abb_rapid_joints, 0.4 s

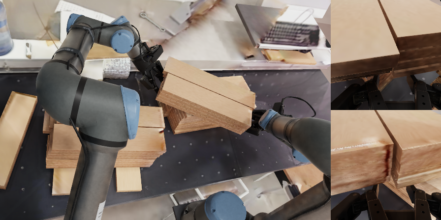R joints -139 -100 -125 -49 144 -97, 347 -579 143, 58 56 -59, 69 -72 0, 53. L joints -111 -137 -60 -100 40 123, 531 -258 141, -55 -61 -57, -74 67 1, 53. Camera -100 216 1007, 47 -41 -78, -27 -91 32
T_ROB_R: MoveAbsJ [-139.3,-100.2,-125.3,-49.3,143.9,-96.5], vmax, fine, tool0;
T_ROB_R: g_MoveTo 52.8;
T_ROB_L: MoveAbsJ [-110.9,-137.2,-60.3,-100.2,40.3,122.9], vmax, fine, tool0;
T_ROB_L: g_MoveTo 53.1;

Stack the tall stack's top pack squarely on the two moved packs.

T_ROB_R: MoveAbsJ [-139.0,-98.0,-124.6,-51.6,144.3,-96.1], vmax, fine, tool0;
T_ROB_R: g_MoveTo 52.9;
T_ROB_L: MoveAbsJ [-110.8,-135.9,-59.2,-102.1,40.1,123.2], vmax, fine, tool0;
T_ROB_L: g_MoveTo 53.0;
